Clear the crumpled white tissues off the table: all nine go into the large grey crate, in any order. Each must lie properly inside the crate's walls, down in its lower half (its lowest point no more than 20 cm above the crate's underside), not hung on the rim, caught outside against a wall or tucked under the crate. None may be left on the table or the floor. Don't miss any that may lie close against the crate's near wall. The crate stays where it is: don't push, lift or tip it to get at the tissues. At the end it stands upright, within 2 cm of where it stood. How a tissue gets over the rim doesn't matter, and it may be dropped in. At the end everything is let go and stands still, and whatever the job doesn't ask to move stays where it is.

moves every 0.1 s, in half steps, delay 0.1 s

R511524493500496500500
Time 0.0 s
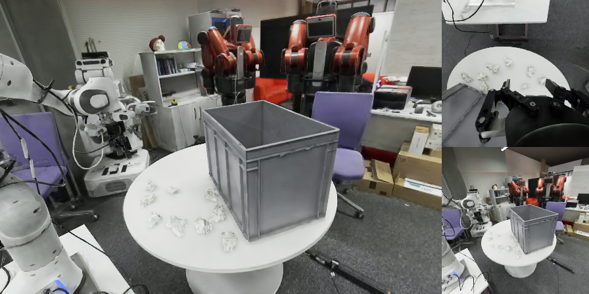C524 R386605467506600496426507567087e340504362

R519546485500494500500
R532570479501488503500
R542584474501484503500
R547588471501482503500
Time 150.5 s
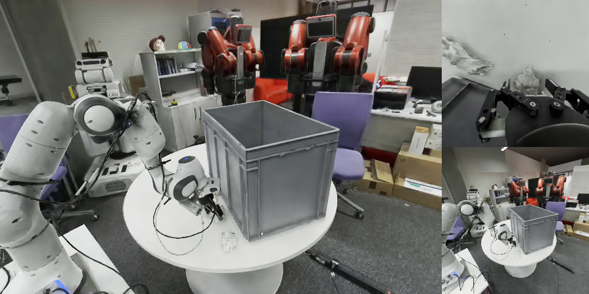C524 R480683451525596509433511573086e406536405

R495494496
R495494496
R495494496
R495494496
R495494496
R495494496
R495494496
R493496496
R495498496
R497500497
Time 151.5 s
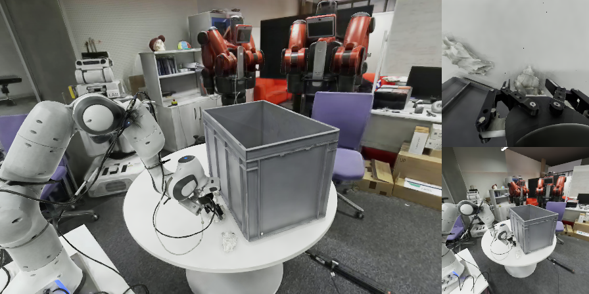C524 R480683451525596509433511574086e406535405

R498500499
hold
hold
hold
R500500500499502502460
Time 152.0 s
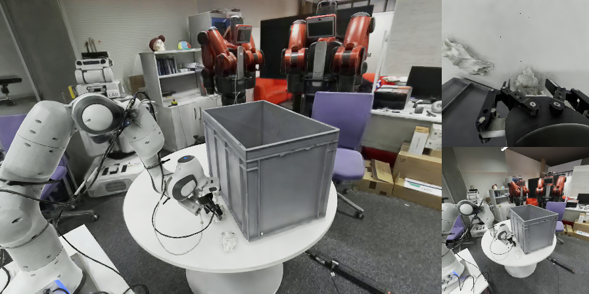C524 R479682451525596509433511574086e406535405

R500500500499502502460
R500500500499502502460
R501500503500500500460
R501500503500500500460
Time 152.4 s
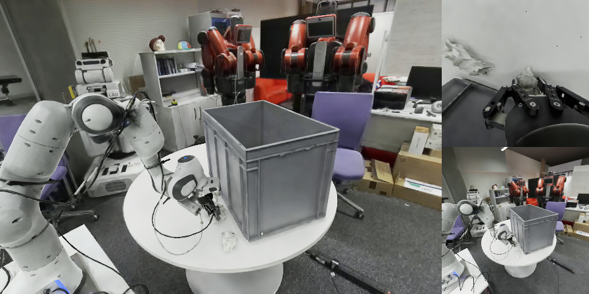C524 R479682451525597508433511574046e406535405

R501502503500500500460
R497506501500500500463
R499506502500500500463
R499506502500500500463
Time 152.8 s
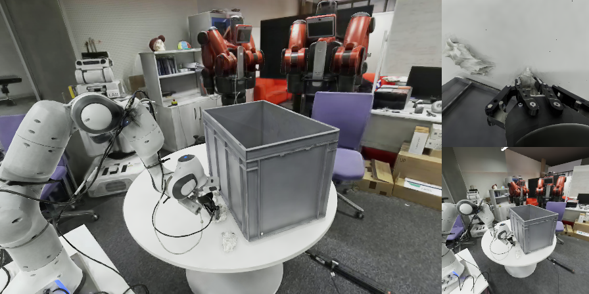C524 R480682451525596508433511574037e405534405

R499506502
R499506502
R499506502
R501506503
R501506503
R502506501
R504504501
R504504501
R504504501
R504504501
R504504501
R504504501
R504504501
R504504501
R504504501
R498478499
R492454498
R485414495
R477374493
R468338488501500498490
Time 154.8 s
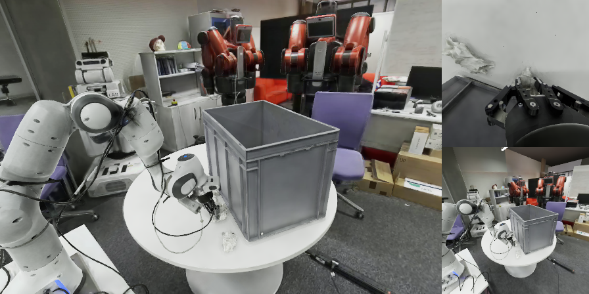C524 R480680451526596508434511574036e404533404

R463360486
R454352479
R451350476502496501490
R453336476503494499490
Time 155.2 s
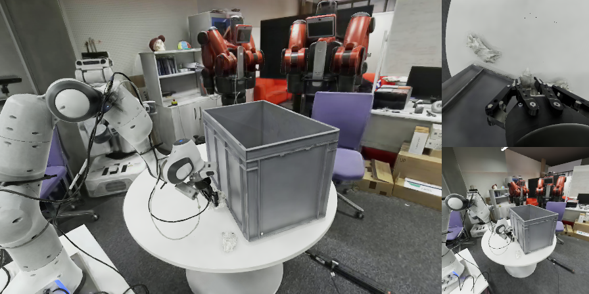C524 R479662452528596509435512575036e395522398

R458324474501494496490
R463364471
R461364471499494497490
R462362473501494496490
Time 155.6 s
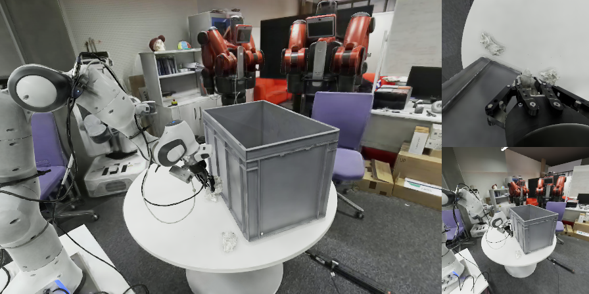C524 R477641452529595511434512574036e384513390

R466346476502494494490
R468330475502494492490
R467324472502494492490
R467322472501492492490
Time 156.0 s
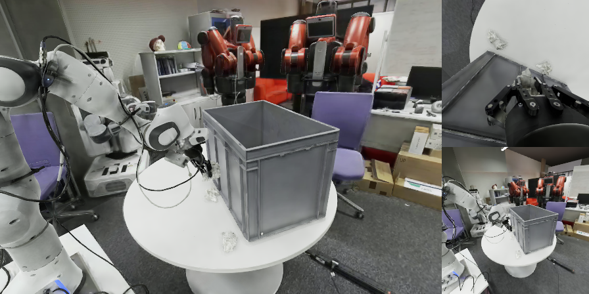C524 R476622452532594514434512574036e373507383

R471326474501492492490
R480328479501494492490
R491330482501494492490
R508332488501494492490
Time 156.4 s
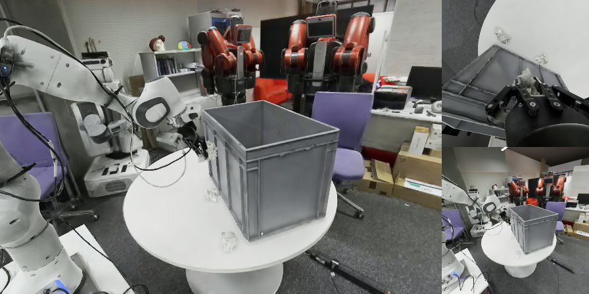C524 R475598451535592516433513573036e361504375

R522336490501494490490
R546348494501494492490
R565358494501494492490
R578386494500496494490
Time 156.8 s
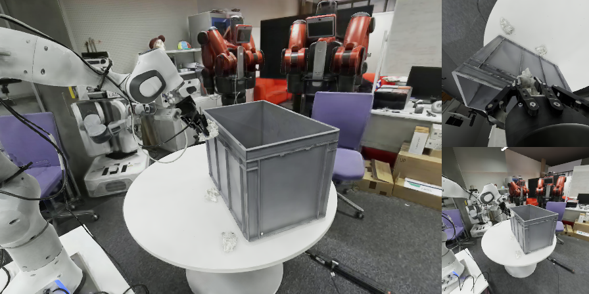C524 R479575452539590519432514572036e357503372

R589412499499496496490
R593436505499496496490
R572460504
R576470506
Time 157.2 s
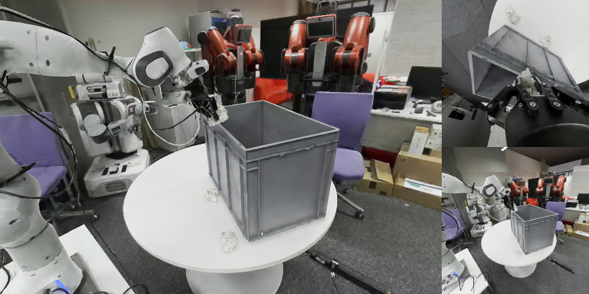C524 R491563453542588522431515571032e362504375

R580470505496498499472
R591466504499496497482
R571468500499496497495
R500500500500500500500
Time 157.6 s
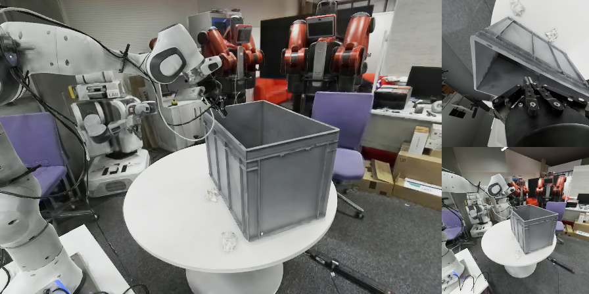C524 R502560455544587522431516571000e370506379

R500500500
R488494498
R494484494
R494484492
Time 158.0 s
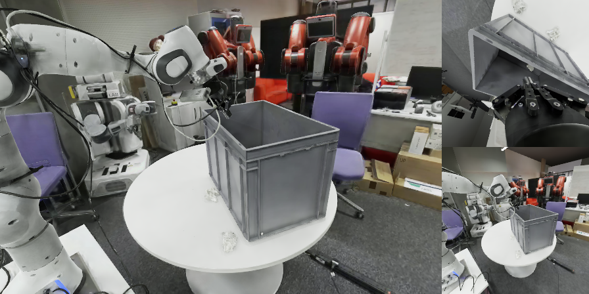C524 R504562456543588522431516570000e373507381

R494484492
R494484492
R471494499501502498540
R448504504501502498540
R425520510502506501540
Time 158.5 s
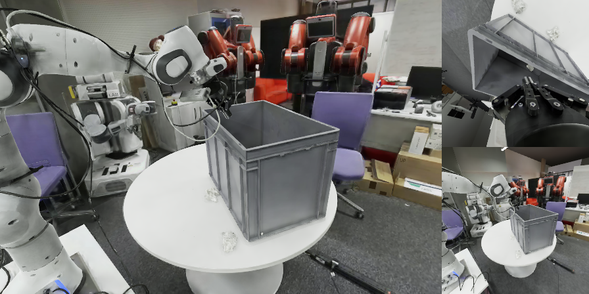C524 R503562457543588523431516570009e373507381

R408532510502510501540
R404536505502512501540
R406544503501514503540
R411552501501516503530
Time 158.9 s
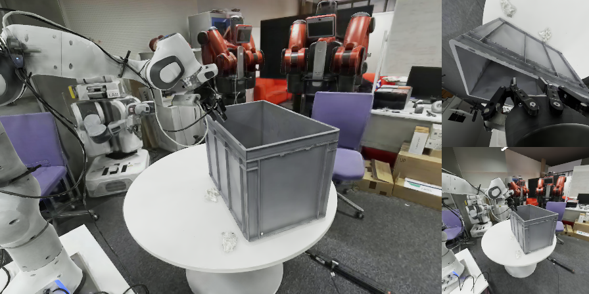C524 R494568462541588523433511574063e369506380

R417558503501518503517
R436542496500516500500
R444546499500516500500
R447552502501520503500
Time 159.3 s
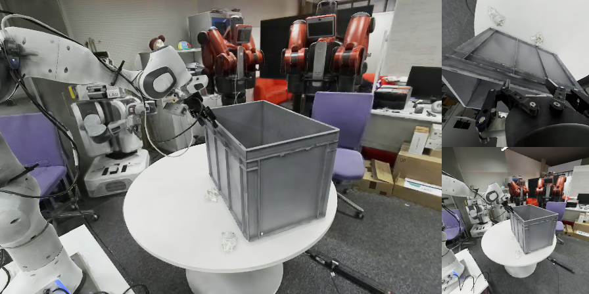C524 R484577466539590522439507579086e365505379

R445562507501522503500
R455548502502516501500
R460554506501518503500
R467560510501520503500
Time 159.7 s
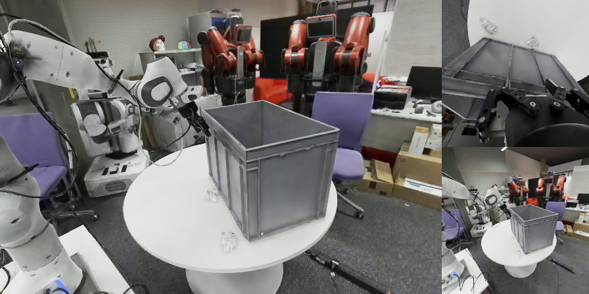C524 R477586469537591520447503585086e365505379

R468572515503524505500
R476560515501518503500
R483566520501520503500
R487572521501522503500
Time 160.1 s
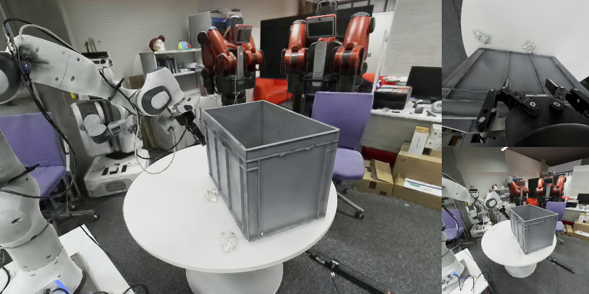C524 R472596471535592518456499590086e366505381

R488582525503526505500
R489566520501518503500
R493568523501518503500
R495572523503522503500
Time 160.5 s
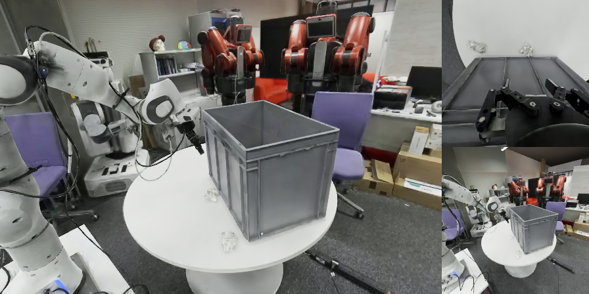C524 R470607475533593516467495594086e371507385

R493580527503526505500
R497564522501518503500
R498566525501518503500
R503568528501520503500
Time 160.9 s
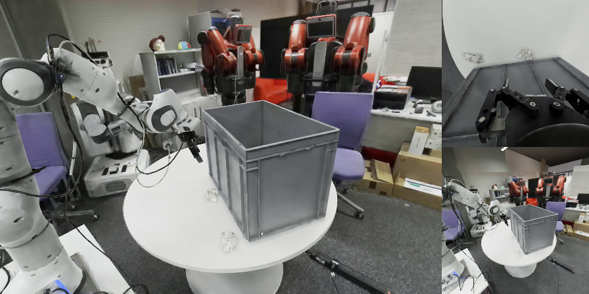C524 R467618478530594514479492597086e376509390

R504576533503524503500
R505562529502518501500
R508566528502516501500
R510570526499518502500
